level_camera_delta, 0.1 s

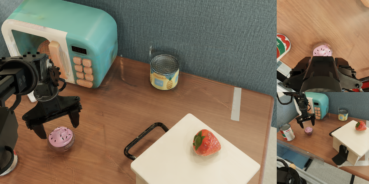R -147 524 353, 1 100 0, 91 0 42, 48. Camera 596, 0 77 64, 100 0 0

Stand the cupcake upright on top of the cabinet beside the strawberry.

R500511500499500500501
